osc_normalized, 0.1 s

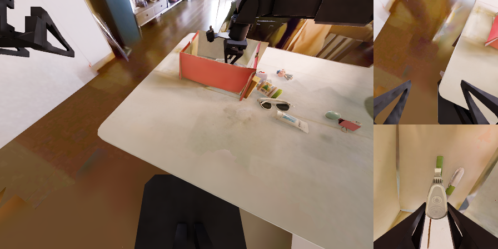R 671 -148 56, 0 2 -100, 99 -14 0, 41. L 477 333 195, 51 0 -86, 1 -100 0, 99. Base. Camera 217 26 328, 50 -1 -87, 0 -100 1

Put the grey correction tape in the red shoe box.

[0.000, 0.000, -0.016, 0.000, 0.000, 0.000, 1.00, 0.000, 0.000, 0.000, 0.000, 0.000, 0.000, -0.98, 0.000, 0.000, 0.000]
